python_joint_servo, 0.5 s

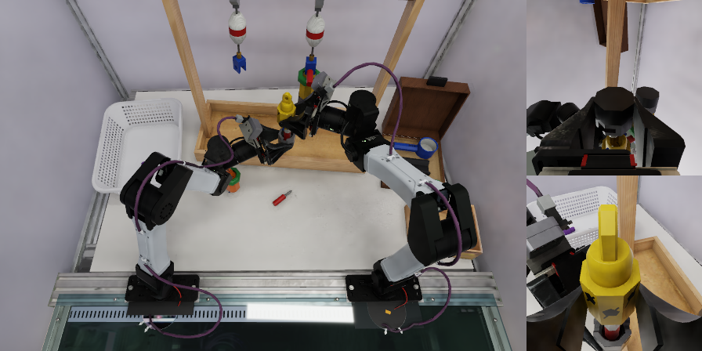R joints 18 88 61 28 -49 1, 379 -40 287, 38 92 1, 92 -38 0, 44. L joints -31 112 50 74 37 -9, 374 -39 189, 37 -91 18, 93 37 -2, 47. Camera -180 3 948, 50 2 -87, 0 -100 -2
right.servo_j([0.322, 1.544, 1.071, 0.486, -0.848, 0.014])
right.gripper.move(0.044)
left.servo_j([-0.540, 1.950, 0.876, 1.300, 0.638, -0.156])
left.gripper.move(0.047)

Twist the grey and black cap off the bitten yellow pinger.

right.servo_j([0.317, 1.511, 1.119, 0.400, -0.853, 0.018])
right.gripper.move(0.030)
left.servo_j([-0.536, 1.946, 0.862, 1.348, 0.641, -0.165])
left.gripper.move(0.032)
